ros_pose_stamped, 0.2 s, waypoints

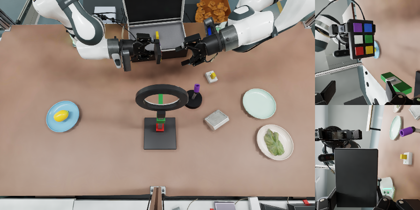R 317 11 337, -13 98 -12, 13 -11 -99, 67. L 410 102 381, 16 -92 -37, 11 38 -92, 88. Camera 820 19 943, -33 -1 -94, 0 100 -1
right_pose: {position: {x: 0.3169, y: 0.0110, z: 0.3372}, orientation: {x: -0.744, y: -0.092, z: 0.003, w: 0.662}}
right_gripper: {position: 0.0669}
left_pose: {position: {x: 0.4103, y: 0.1022, z: 0.3812}, orientation: {x: 0.001, y: 0.826, z: -0.555, w: 0.098}}
left_gripper: {position: 0.0885}

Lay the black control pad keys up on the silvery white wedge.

right_pose: {position: {x: 0.3497, y: 0.0024, z: 0.3537}, orientation: {x: -0.707, y: -0.007, z: 0.005, w: 0.708}}
right_gripper: {position: 0.0266}
left_pose: {position: {x: 0.3819, y: 0.1141, z: 0.3701}, orientation: {x: -0.011, y: 0.740, z: -0.672, w: 0.029}}
